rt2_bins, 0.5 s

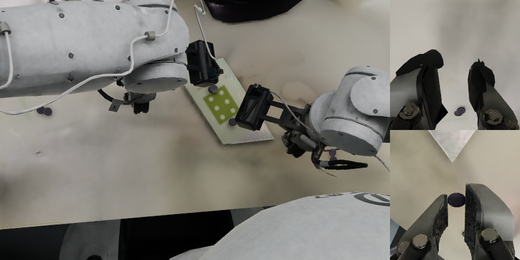R 241 -142 62, 1 0 -100, 90 -44 1, 13. L 313 137 70, 0 0 -100, -99 -12 0, 19. Camera 139 196 842, 14 -20 -97, -3 -98 20

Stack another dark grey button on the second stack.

0 138 156 124 127 129 134 238 123 175 124 128 127 110 216
